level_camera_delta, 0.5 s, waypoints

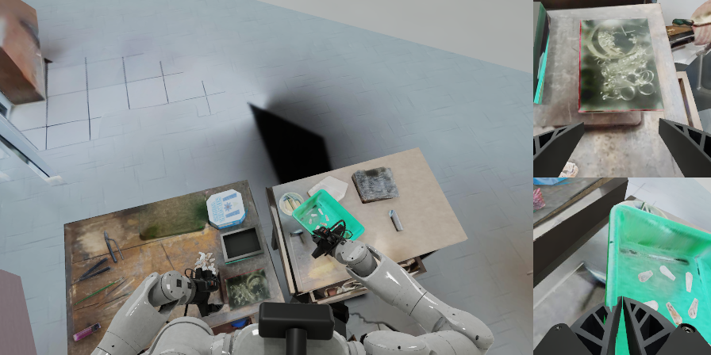R 203 1195 418, -41 71 58, 70 -17 69, 2. L -140 1184 206, 49 87 11, 23 0 -97, 79. Camera 1241, 2 88 48, 100 -2 0

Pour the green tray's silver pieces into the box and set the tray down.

R500468502502500486498 L500501500500500500499
